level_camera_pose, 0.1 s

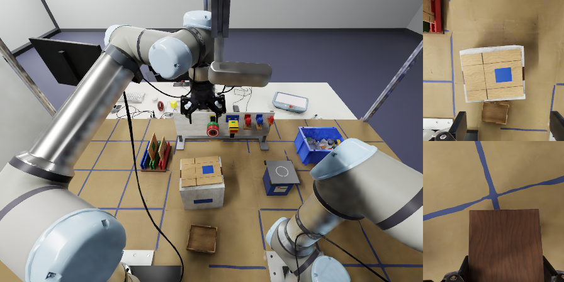R 637 848 392, 17 98 -6, -27 -1 -96, 73. L -28 430 493, 0 100 0, 100 0 4, 87. Camera 926, 0 73 68, 100 0 0
R659712348517598494473499404073 L493607373500600500600500504087

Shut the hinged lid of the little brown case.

R658714348532594491473500404033 L493608373500600500600500504088
